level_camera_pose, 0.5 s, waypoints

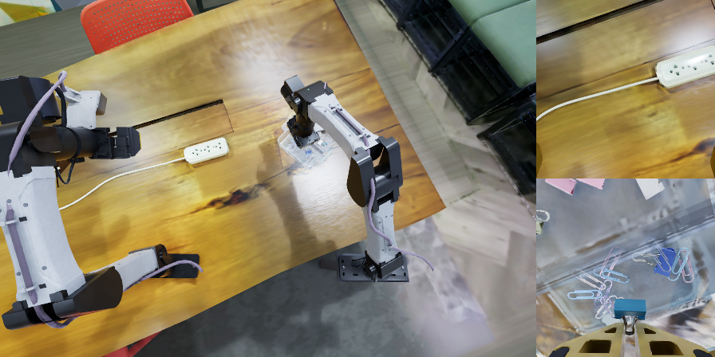R 103 794 375, 1 100 -1, 41 -2 -91, 4. L -355 543 260, 1 88 47, 100 -1 0, 94. Camera 855, 0 95 30, 100 0 0
R526699344501600499541498409004 L411636315501588547600499500094

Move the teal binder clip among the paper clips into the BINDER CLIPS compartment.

R526697343501600500541500409001
